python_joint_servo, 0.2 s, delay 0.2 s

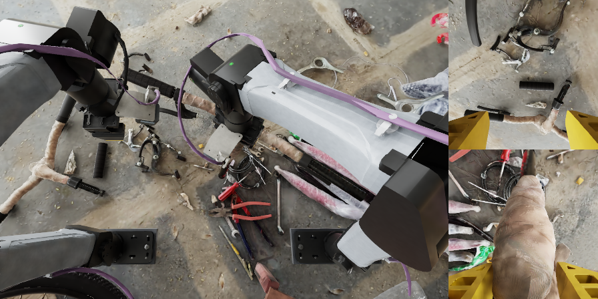R joints 43 111 86 -68 2 -105, 261 -35 280, -1 -6 -100, 52 85 -5, 43. L joints -12 91 73 -70 -6 78, 282 233 327, 5 10 -99, -100 -2 -5, 55. Camera 84 0 799, 26 0 -97, 0 -100 0
right.servo_j([0.750, 1.942, 1.504, -1.180, 0.036, -1.836])
right.gripper.move(0.043)
left.servo_j([-0.202, 1.590, 1.271, -1.221, -0.107, 1.354])
left.gripper.move(0.055)

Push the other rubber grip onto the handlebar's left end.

right.servo_j([0.595, 2.106, 1.712, -1.173, 0.031, -1.667])
right.gripper.move(0.000)
left.servo_j([-0.083, 1.624, 1.151, -1.126, -0.118, 1.176])
left.gripper.move(0.054)
